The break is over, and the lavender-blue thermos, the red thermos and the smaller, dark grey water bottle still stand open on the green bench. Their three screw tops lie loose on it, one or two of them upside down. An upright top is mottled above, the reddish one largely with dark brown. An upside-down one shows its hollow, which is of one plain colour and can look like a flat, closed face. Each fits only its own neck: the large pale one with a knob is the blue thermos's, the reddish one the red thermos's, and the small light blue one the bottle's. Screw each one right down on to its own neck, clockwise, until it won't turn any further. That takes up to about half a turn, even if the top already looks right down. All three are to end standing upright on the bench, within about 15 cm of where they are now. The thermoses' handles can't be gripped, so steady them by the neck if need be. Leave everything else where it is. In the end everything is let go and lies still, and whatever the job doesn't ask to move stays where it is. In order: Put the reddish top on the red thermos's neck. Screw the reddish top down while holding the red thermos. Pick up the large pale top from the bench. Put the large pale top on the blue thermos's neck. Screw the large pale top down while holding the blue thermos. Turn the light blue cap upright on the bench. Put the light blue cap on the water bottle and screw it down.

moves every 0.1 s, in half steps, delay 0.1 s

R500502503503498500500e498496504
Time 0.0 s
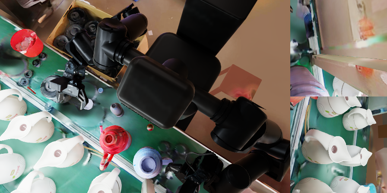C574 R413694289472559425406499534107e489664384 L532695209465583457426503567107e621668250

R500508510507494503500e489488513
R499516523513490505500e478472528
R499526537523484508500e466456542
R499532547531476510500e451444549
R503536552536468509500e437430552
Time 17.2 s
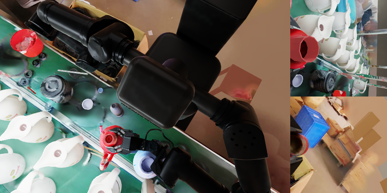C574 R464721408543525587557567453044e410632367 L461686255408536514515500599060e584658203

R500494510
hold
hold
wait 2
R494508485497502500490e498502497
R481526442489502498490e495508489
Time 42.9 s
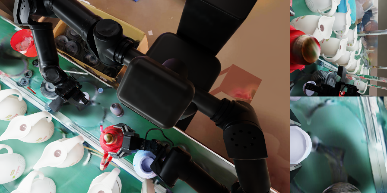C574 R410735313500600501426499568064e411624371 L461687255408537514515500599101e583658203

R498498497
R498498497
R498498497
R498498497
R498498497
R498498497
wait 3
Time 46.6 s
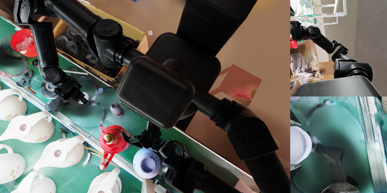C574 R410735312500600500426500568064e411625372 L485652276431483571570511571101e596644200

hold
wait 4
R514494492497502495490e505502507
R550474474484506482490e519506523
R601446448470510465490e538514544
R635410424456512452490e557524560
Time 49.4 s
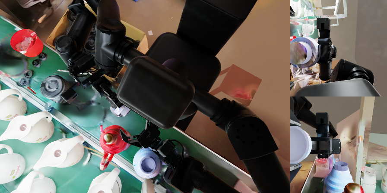C574 R479651281569517429480598504064e452648393 L482652277429483569568511573101e595645200

L484484533e469520498
L497492510
L498496501
L498496501
L497496500
L497496500
L499496498
L499496498
L499496498
L499496498
L499496498
L499496498
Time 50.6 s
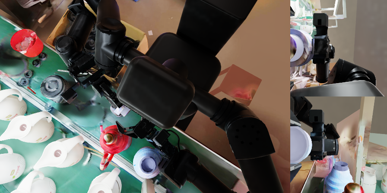C574 R479651281569517429480598504064e452648393 L479651283428482567567510574101e588649199

hold
hold
hold
hold
L500500500500500500460
L500500500500500500460
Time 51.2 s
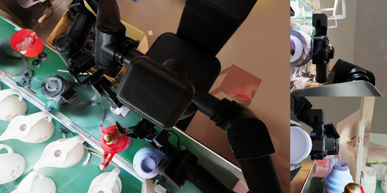C574 R479651281569517429480598504064e452648393 L479650283428482567567510574096e588649199

L500500500500500500460
L500500500500500500460
L500500500500500500460
L500500500500500500460
L500500500500500500460
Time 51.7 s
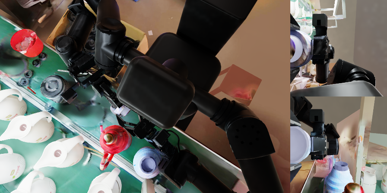C574 R479651281569517429480598504064e452648393 L479650283428482567567510574064e588649199

R500500500500500500540
R500500500500500500540
R500502500500500500538
R500502500500500500519
R502500499500500500505
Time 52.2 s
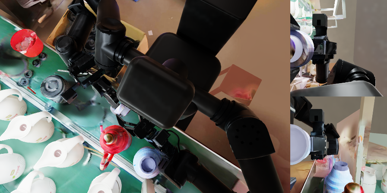C574 R479651281569517429480598504104e452648393 L479650283428482567567510574064e588649199

hold
hold
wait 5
L497500500497502500490e496496498
L492502496495502496490e491488491
L482504488491502491490e486472483
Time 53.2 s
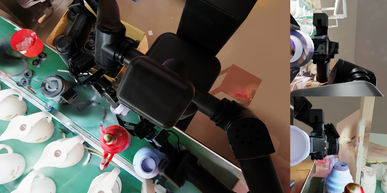C574 R479651281569517429480598504107e452648393 L479651283428483568567510573064e588648199

L478508486485504486490e481458477
L480512485479504481490e478442472
L484514484477506477490e478428472
L490516483473506472490e476418473
L497520478471506469490e479408478
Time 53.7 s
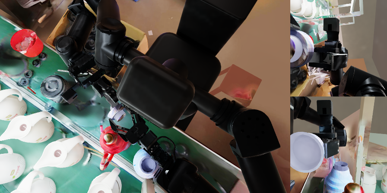C574 R479651281569517429480598504107e452648393 L473653278429506571571509570064e583635193

L508518477468506469490e483400483
L519520472467504467490e489396491
L531520471467504467490e494394499
L538520468467504467490e497398507
L547518466468502466490e502404513
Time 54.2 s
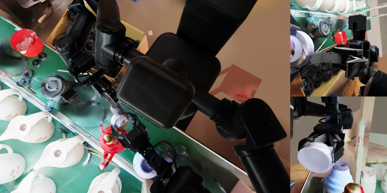C574 R479651281568517429480598504107e452648393 L477658271440545566575504565064e580611191

L550514467471498469490e507412520
L548512468474498474490e509424520
L544510472479498478490e509440520
L535508477484498482490e507456517
L522506487490498490490e504472512
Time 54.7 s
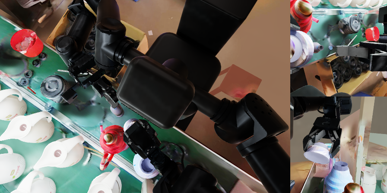C574 R479651281568517429480598504107e452648393 L489661264454571554575499566064e581593194

L510504493497498495490e502488506
L505506497
L502506496
L500506497
L500506497
L503506498
L502506496
L502506496
L502506496
L503506498
L503506498
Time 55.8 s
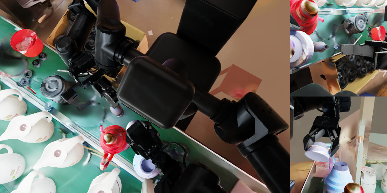C574 R479651281568517429480598504107e452648393 L491661264456574551575499566064e582590196

L502504499
L502504499
L502504499
L502504499
L502504499
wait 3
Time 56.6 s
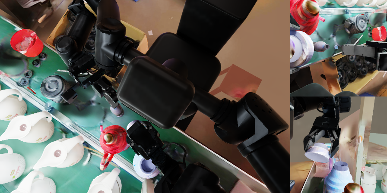C574 R479651281568517429480598504107e452648393 L491662263456574551575498566064e581588196

L504512485494496492490e491486504
L519538447482486471490e470450516
L540558398464474449490e447408540
L563550354450462437490e437380567
L581518337443454437490e444376587
L578484351449456448490e459396591
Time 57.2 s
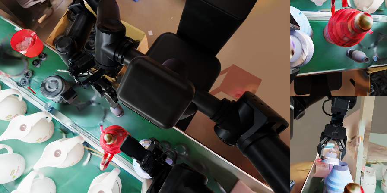C574 R479651281568517429480598504107e452648393 L506673237488598516551492586064e571571205

L551474403466470470490e477434568
L519484457483486490490e493472532
L504494488
hold
hold
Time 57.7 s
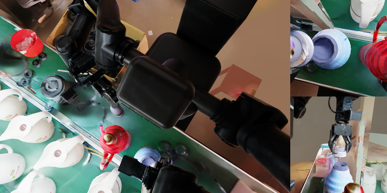C574 R479651281569517429480598504107e452648393 L512669225500600500538500592064e566559216

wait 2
R496500498e499502498
R488500486496504498500e499510496
R475500471491510494500e500522490
R460500457484514492500e500532483
R449498445481518491500e497544475
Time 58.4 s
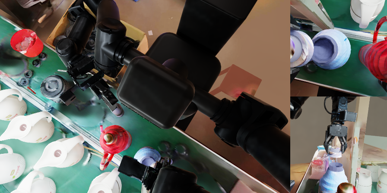C574 R476651277566512426482598500107e451651391 L512669225500600500538500592064e566559216

R442498436477520489500e496552466
R436496427472520488500e492560457
R433498420469520490500e489564446
R436496413467520492500e485566437
R441494410464516491500e481566428
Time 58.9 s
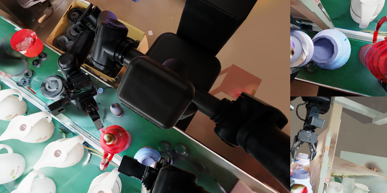C574 R460652259551489415488597480107e449664381 L512669225500600500538500592064e566559216

R453492406460512496500e477564416
R466490404458510500500e474558408
R486484404458506503500e471550400
R508484404458500510500e467542391
R531482409456492517500e464534383
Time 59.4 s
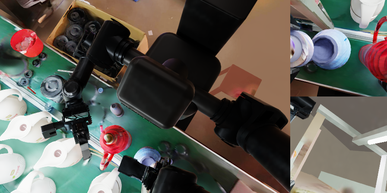C574 R452651235544459420484584449107e443678360 L512669225500600500538500592064e566559216

R553480416455486522500e462522380
R574482425455482530500e462510380
R592488440455476537500e462498380
R604498456456470541500e461486383
R607510471458466545500e463476386
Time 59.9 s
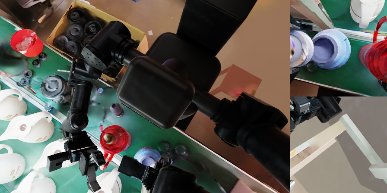C574 R469650218568447449477551417107e434681331 L512669225500600500538500592064e566559216

R604526488459462549500e466468394
R594542502461458552500e468460400
R579556510465458554500e471454408
R559566517471458555500e475450417
R537572521475458555500e480450426
